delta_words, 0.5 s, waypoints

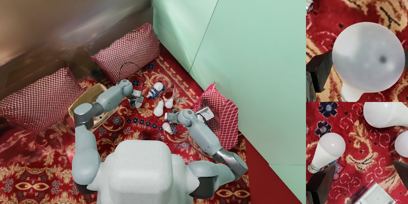R 147 1406 308, -20 96 20, 11 -18 98, 78. L -104 1488 445, 20 98 -5, -27 0 -96, 80. Camera 1524, 1 96 29, 100 -1 0

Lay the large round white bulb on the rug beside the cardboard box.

R left 10 down 5 away 69 tipnear 1 ccw 25 tipright 15 open 10 L up 28 near 1 tipaway 0 close 12
